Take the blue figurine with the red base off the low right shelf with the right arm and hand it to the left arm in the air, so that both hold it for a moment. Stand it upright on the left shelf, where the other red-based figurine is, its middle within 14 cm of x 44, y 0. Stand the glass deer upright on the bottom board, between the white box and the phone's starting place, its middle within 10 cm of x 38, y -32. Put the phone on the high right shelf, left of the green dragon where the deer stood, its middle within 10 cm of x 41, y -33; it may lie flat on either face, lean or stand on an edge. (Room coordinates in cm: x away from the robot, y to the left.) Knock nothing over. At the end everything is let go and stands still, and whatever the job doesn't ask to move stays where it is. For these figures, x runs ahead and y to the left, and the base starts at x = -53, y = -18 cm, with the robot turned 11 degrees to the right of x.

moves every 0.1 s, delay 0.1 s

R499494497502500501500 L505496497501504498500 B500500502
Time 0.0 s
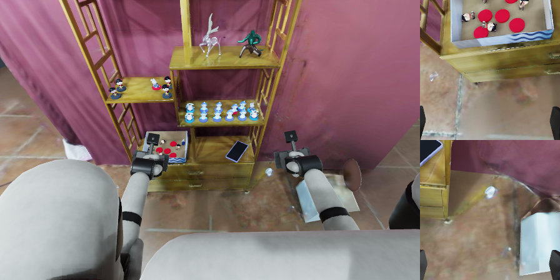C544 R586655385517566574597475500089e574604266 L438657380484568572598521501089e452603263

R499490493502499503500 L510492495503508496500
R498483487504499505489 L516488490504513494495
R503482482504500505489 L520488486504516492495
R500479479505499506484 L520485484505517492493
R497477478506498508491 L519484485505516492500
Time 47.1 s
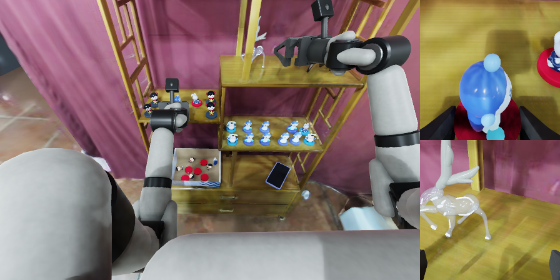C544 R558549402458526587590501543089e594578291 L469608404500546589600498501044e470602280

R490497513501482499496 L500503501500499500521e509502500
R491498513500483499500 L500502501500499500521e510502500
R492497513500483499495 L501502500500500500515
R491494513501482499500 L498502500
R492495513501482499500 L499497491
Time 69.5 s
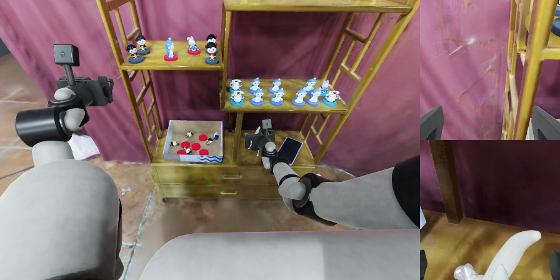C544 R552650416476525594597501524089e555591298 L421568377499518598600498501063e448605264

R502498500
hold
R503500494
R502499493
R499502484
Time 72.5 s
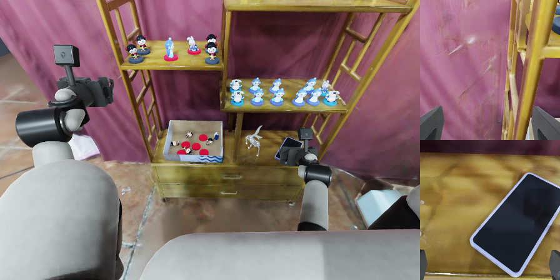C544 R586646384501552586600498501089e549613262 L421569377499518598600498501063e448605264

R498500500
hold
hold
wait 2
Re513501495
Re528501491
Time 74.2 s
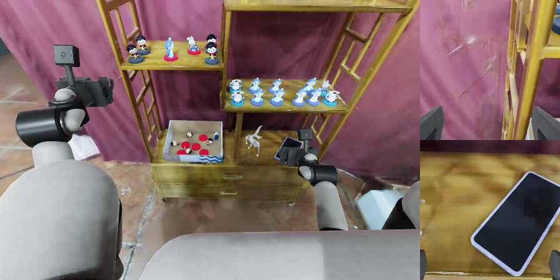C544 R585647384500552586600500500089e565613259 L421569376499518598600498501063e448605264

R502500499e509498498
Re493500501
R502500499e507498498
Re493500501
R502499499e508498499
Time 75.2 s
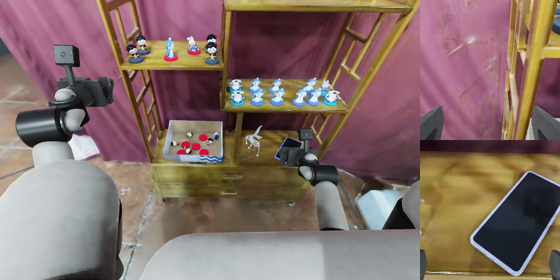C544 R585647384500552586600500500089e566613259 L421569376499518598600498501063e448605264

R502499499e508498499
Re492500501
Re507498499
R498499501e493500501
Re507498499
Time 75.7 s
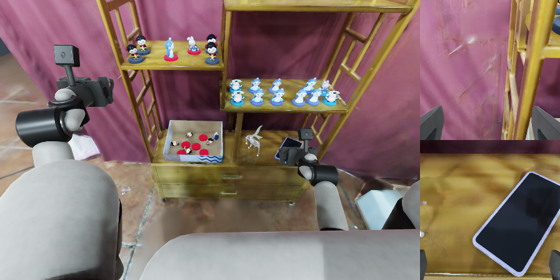C544 R585647384500552585600498501089e566613259 L421569377499518598600498501063e448605264

Re492500501
R502500499e507498498
Re493500501
Re507498499
Re493500501
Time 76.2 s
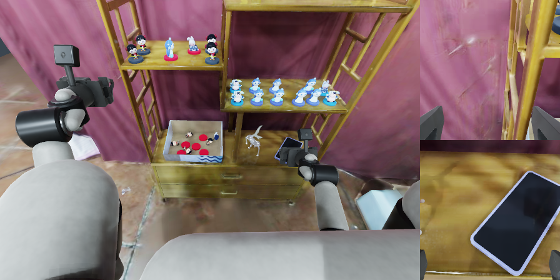C544 R585647384500552586600500500089e566613259 L421569376499518598600498501063e448605264

Re508498499
Re493500501
R502500499e507498499
Re492500501
Re507498499
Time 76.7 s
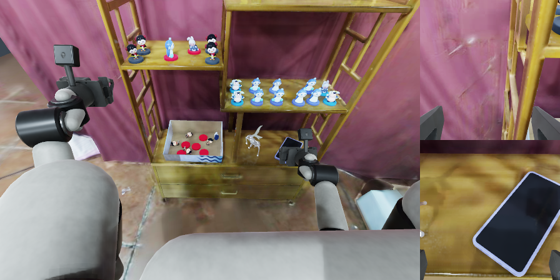C544 R586647384500552585600498501089e566613259 L421569377499518598600498501063e448605264

Re493500501
Re508498499
Re493500501
Re507498499
R498499501e492500501
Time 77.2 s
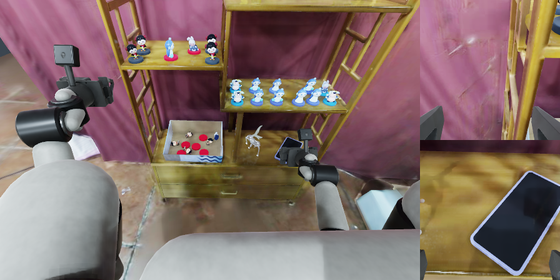C544 R585647384500552586600500500089e566613259 L421569376499518598600498501063e448605264

R501499499e507498499
R498499500e493500501
R502499499e508498499
R499499501e493500502
Re507498499
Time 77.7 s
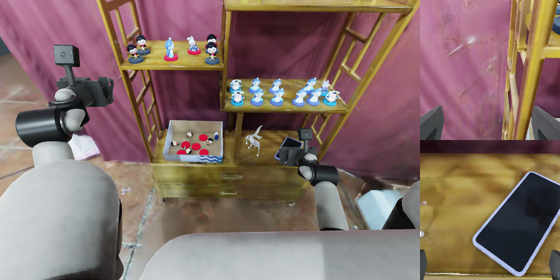C544 R585647384500552585600498501089e566613259 L421569377499518598600498501063e448605264

Re492500501
Re507498498
Re493500501
R502499499e508498499
Re492500501
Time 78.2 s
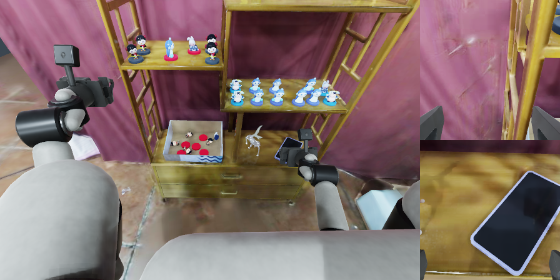C544 R585647384500552586600500500089e566613259 L421569376499518598600498501063e448605264

Re507498499
Re493500501
Re507498499
Re492500501
Re507498499
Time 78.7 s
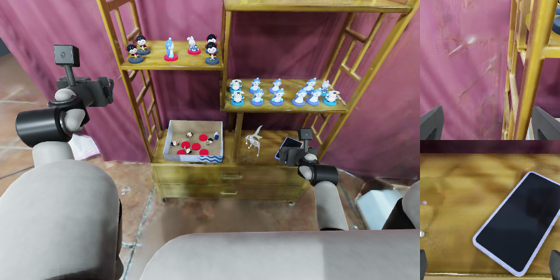C544 R586647384500552585600498501089e566613259 L421569377499518598600498501063e448605264

Re493500501
Re508498499
Re493500501
hold
hold
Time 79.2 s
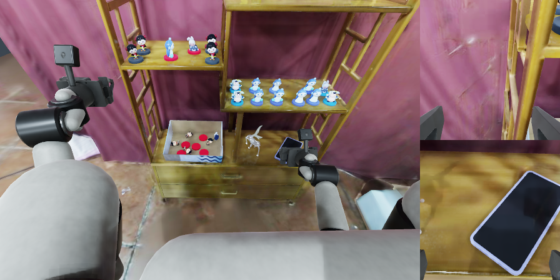C544 R585647384500552586600499501089e566613259 L421569377499518598600498501063e448605264

hold
hold
hold
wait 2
R504504506498504499500
R508508513496507498500
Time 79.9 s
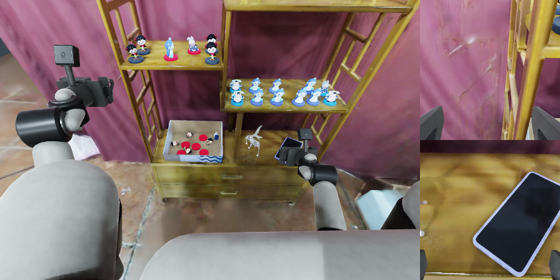C544 R585647384501553585600499499089e563612262 L421569377499518598600498501063e448605264

R511512523494511497500
R513511530494514497500
R513511533493515497500
R513510533493515497500
R511508533494514497500
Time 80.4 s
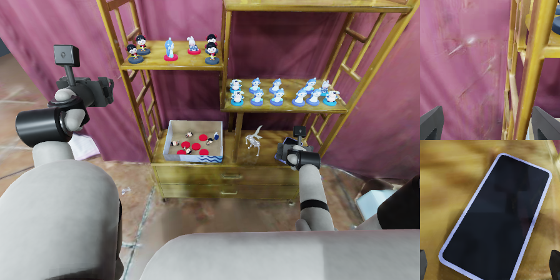C544 R593658395524564573597491476089e559604280 L421569377499518598600498501063e448605264

R509505530496512497500
R504499522498506498500
R503497519498505498500
R507499516499506497500
R504500513499504498500
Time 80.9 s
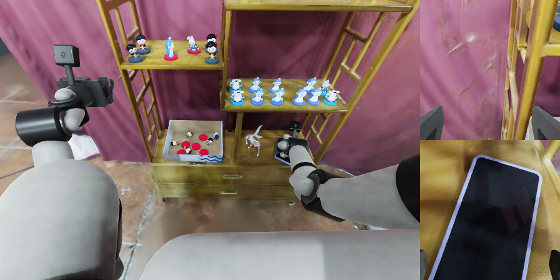C544 R595662404537569563592485463089e559588301 L421569377499519598600498502063e448606265

R506501511500504499500e504503513
R506505506499504499500e503507509
R500509506498503499500e503512507 L500498499
R498508507 L501497499
R503506507499503499500 L500497500
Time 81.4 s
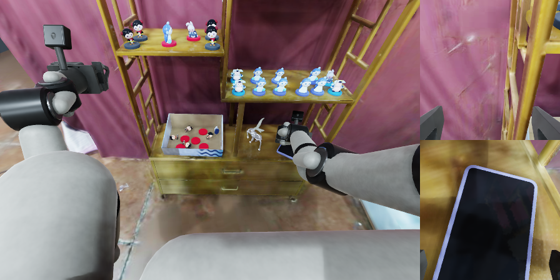C544 R592648406541568560589484457089e555573306 L416554376500518598600498501063e440598271

R503508506498503499500 L500497500
R503508507498504499500 L500497500
R502508508499504499500 L500498499
R503507508499503498500
R502505506 L499497499
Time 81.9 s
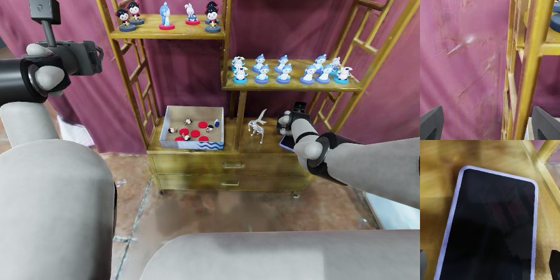C545 R593643407545570556587481454089e555572307 L417546374499518598600499501063e439595275

R501504504 L500497500
R498501504 L499497500
R499499502 L500495500
R499498502 L500493499
R499498502 L500495499
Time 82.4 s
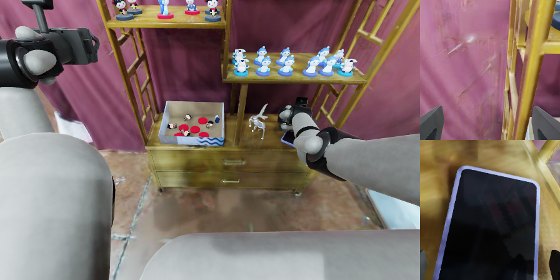C544 R595637411546570555586480453089e556568312 L418539378499518598600498501063e438590282

L500498500
hold
hold
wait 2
R500507500
R500514499499499501500
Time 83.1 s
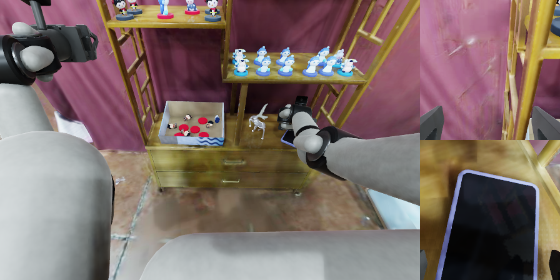C544 R595636412547569555586480453089e556568312 L418538378499518598600498501063e438590283

R501516499
R502514498 L500503500
R504510495500501502500
R506507493501502503500
R505505495501501502500 L500497500
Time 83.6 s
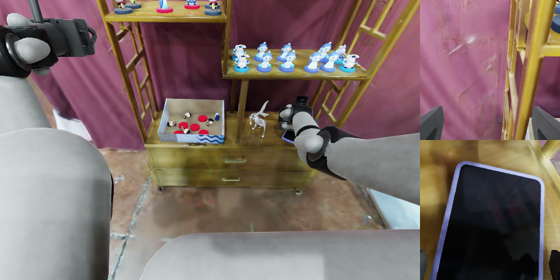C544 R597636406546570555586481452089e557568307 L419535374499518598600498501063e438587279

R503504496503503504500 L500498500
R502503497505506507500
R501506496506506508500
R497507495504504506500e485508497
R495510495502503505500e490499500
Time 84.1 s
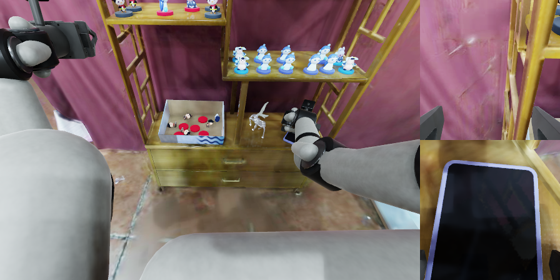C544 R599640408545570556582492444089e553573310 L417537378499518598600498501063e437588283

R495506499502502504500
R500500500500500500500
R500500500500500500500
hold
hold
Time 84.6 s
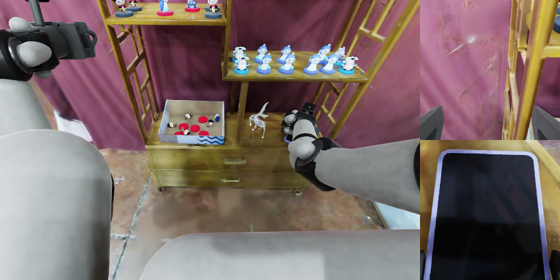C544 R598641408544571555581495442089e552573309 L417537378499518598600498501063e437588283

hold
hold
R500501500501500501500
R500501500502500502500
R499502501502500503500
R499502500502500503500e497495501
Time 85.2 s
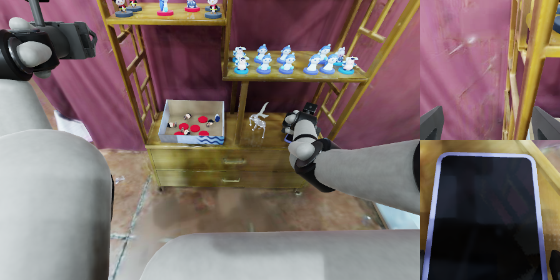C544 R599641408544570556581496442089e551573309 L417537378499518598600498501063e437588283

R498503500502500503500e495495502
R499501500501499501481
R498500501500499500481
R497500501500499501485
R498500500500500501485
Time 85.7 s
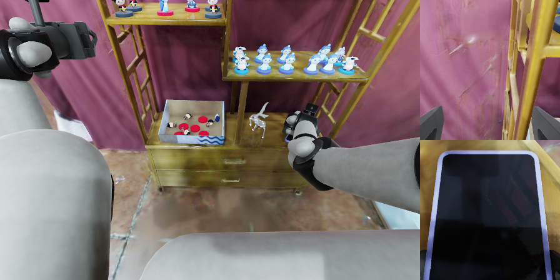C544 R599642408542570558581499442085e550573309 L417537378499518598600498501063e437588283

R499500500500500500485
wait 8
R500497499
R500495499
R497485498
R494476497
R493471490501495500490
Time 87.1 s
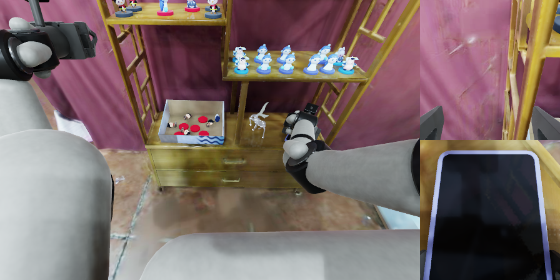C544 R598639406542571556581498442085e544576307 L417537378499518598600498501063e437588283

R492472482501489501490e455514485
R494475468499486501490e460523477
R492479460497483502490
R495478456498482501490
R497479455498483501490e513548459
